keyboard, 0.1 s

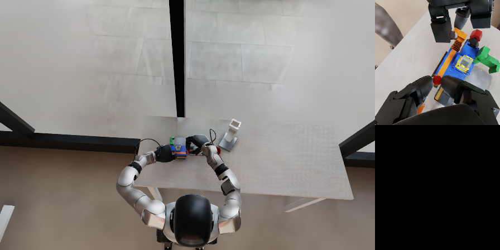R 17 1106 458, -54 81 -23, -50 -9 86, 11, tips -10 74 126, -10 93 123, -47 42 59. L -104 1144 441, -1 92 39, 100 0 1, 15, tips 5 72 123, 6 94 128, 45 42 56. Camera 1254, 1 88 48, 100 -1 0

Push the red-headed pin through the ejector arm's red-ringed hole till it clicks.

R> x11 L> x15
